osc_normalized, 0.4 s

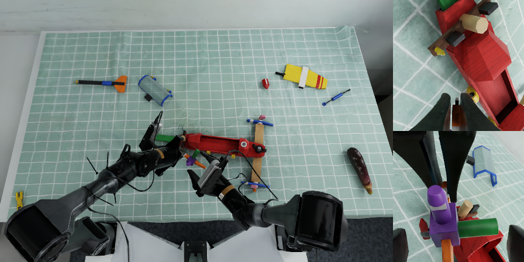R 211 -8 106, 74 59 -32, 66 -55 51, 71. L 247 45 96, 35 -49 -80, 64 -50 58, 6. Camera 6 0 928, 36 -1 -93, -2 -100 0

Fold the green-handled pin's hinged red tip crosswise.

[0.000, 0.000, 0.002, 0.002, 0.000, -0.006, -0.37, 0.028, 0.036, 0.012, 0.014, 0.048, 0.025, 1.00]
